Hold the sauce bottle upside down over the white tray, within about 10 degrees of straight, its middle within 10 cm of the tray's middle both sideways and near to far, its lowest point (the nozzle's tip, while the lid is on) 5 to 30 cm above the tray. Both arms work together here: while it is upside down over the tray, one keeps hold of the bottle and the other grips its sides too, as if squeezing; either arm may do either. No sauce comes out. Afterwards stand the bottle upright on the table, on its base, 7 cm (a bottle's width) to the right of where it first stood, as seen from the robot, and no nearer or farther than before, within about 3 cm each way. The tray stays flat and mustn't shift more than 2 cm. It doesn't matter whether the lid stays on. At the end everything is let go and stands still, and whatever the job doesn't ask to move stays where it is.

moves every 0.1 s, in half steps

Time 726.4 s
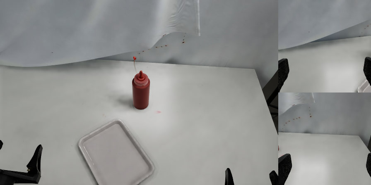C552 R568628287505509599600495495100 L421629304507511599599512492100

L505488506500502500500
L507476513500504502500
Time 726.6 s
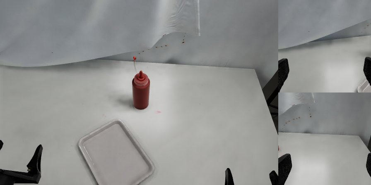C552 R568628287505509599600495495100 L421630304507511599599512492100

L522446538500510504500
L537416560505516506500
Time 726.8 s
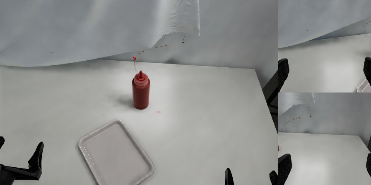C552 R568628287505509599600495495100 L422627307509514599599513489100

L560404592507524505500
L577406614507528505500
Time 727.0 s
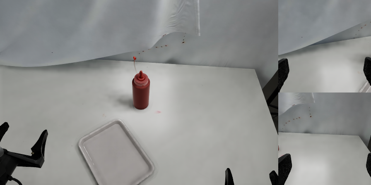C552 R568628287505509599600495495100 L427620315515515598598515483100

L594430631507532505500
L605452636506534503500
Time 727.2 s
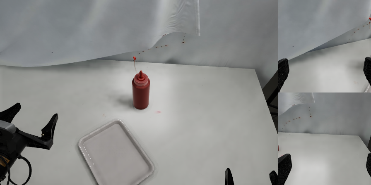C552 R568628287505509599600495495100 L434616326522515596595517475100

L615484633504534500500
L620506628502536496500
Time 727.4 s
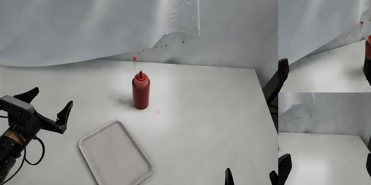C552 R568628287505509599600495495100 L443616337531517594592518466100

L621532618501534492500
L622550608499534490500
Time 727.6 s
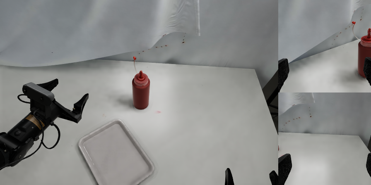C552 R568628287505509599600495495100 L452621347540519590589516457100

L624568591499534490500
L623582581497534488500
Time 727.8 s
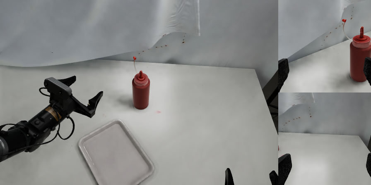C552 R568628287505509599600495495100 L462628354548520585585514449100

L619598564497534486500
L616608550494532485500
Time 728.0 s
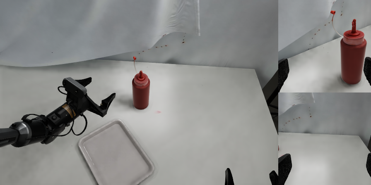C552 R568628287505509599600495495100 L471638360556521580580510441100

L604606531494528485500
L591598520494526485500
